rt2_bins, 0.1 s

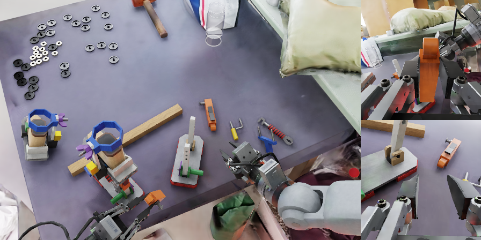R 527 -288 81, 88 10 -46, 20 -96 18, 36. L 422 -18 214, 28 -96 6, -93 -28 -23, 23. Camera 107 52 1030, 50 -23 -84, -42 -91 0

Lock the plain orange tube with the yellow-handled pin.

0 131 120 125 127 129 115 162 128 128 128 128 128 128 234
